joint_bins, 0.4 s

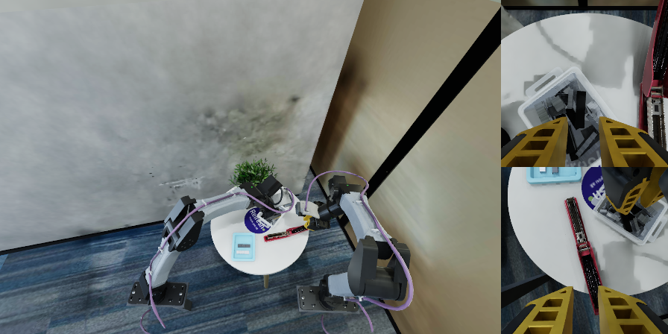R joints -5 83 61 -70 -31 -94, 238 -247 129, 2 51 -86, 100 -3 0, 18. L joints -52 128 105 -38 9 20, 315 -136 72, 17 -46 -87, -96 -28 -4, 24. Camera -110 -50 884, 64 3 -77, 3 -100 -2

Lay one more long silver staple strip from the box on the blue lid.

128 128 128 127 130 128 45 129 135 133 126 129 131 67
